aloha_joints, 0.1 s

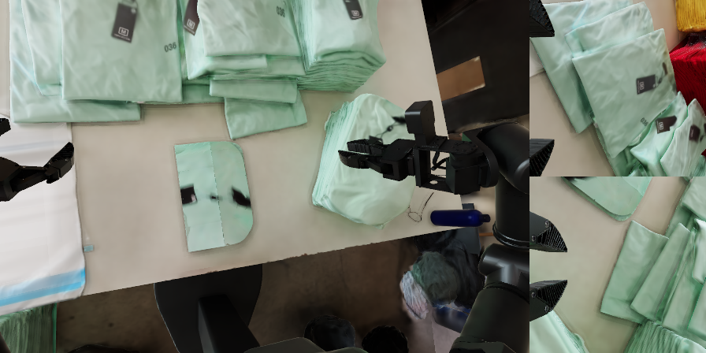R joints -69 -62 46 -107 -126 85 -40, 445 -220 240, 35 30 -89, 60 -80 -3, 32. L joints 5 37 30 -116 14 56 -49, 479 445 149, 76 -32 -56, -37 -93 2, 105. Camera 299 201 758, 14 -34 -93, -5 -94 34
[0.091, 0.639, 0.532, -2.021, 0.248, 0.982, -0.858, 1.00, -1.213, -1.085, 0.796, -1.870, -2.198, 1.481, -0.707, 0.30]

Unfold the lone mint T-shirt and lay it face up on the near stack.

[0.091, 0.639, 0.532, -2.021, 0.248, 0.982, -0.858, 1.00, -1.374, -1.039, 1.067, -1.850, -2.495, 1.372, -1.017, 0.30]
